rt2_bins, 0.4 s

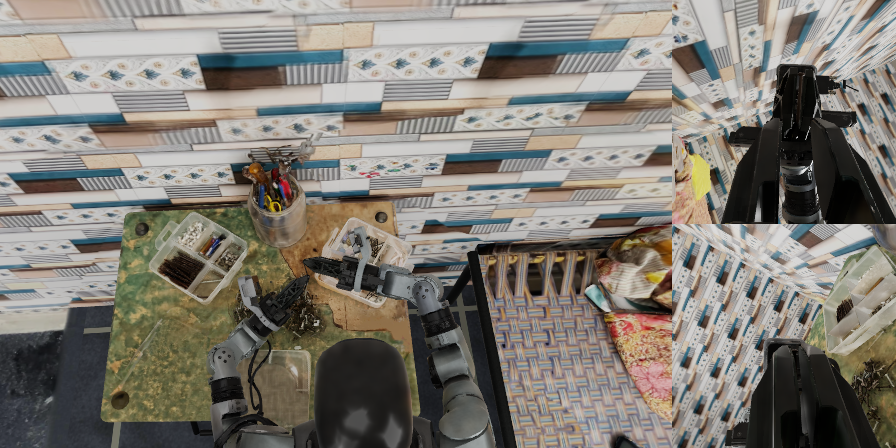R 337 82 187, 29 95 -4, 44 -17 -88, 3. L 310 91 171, 58 -70 40, -43 15 89, 16. Camera -38 52 1095, 45 -2 -89, -3 -100 1

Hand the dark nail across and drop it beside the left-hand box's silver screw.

0 128 128 128 128 128 128 255 130 125 130 128 128 128 210
